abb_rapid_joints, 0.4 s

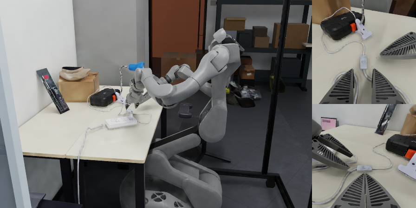R joints -101 -5 11 -142 -28 -61 60, 502 -197 56, 73 37 -57, 45 -89 0, 0. L joints 35 35 58 -109 -58 62 -4, 537 -108 57, 31 -61 -73, -89 -45 0, 53. Camera 104 1840 803, 13 -93 -34, -99 -14 0
T_ROB_R: MoveAbsJ [-101.3,-4.7,10.6,-141.7,-28.3,-61.4,59.9], vmax, fine, tool0;
T_ROB_R: g_MoveTo 0.0;
T_ROB_L: MoveAbsJ [34.7,35.3,57.6,-109.2,-57.6,62.0,-4.5], vmax, fine, tool0;
T_ROB_L: g_MoveTo 53.2;

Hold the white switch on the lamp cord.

T_ROB_R: MoveAbsJ [-98.8,-4.4,8.4,-139.4,-29.3,-61.7,58.6], vmax, fine, tool0;
T_ROB_L: MoveAbsJ [34.6,33.0,59.0,-106.5,-56.7,61.1,-3.7], vmax, fine, tool0;
T_ROB_L: g_MoveTo 49.5;
